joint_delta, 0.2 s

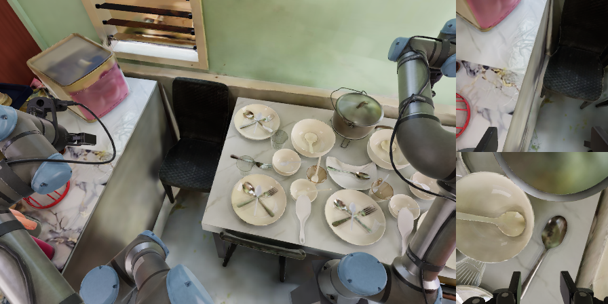R joints -110 -123 -56 -91 84 -106, 626 -786 273, -2 -8 -100, 100 -7 -2, 42. L joints -47 -53 -110 -84 72 40, 373 439 434, 49 2 -87, 0 -100 -2, 88. Camera -118 -6 1075, 56 -1 -83, -5 -100 -3

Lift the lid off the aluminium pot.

R554526469506523403501
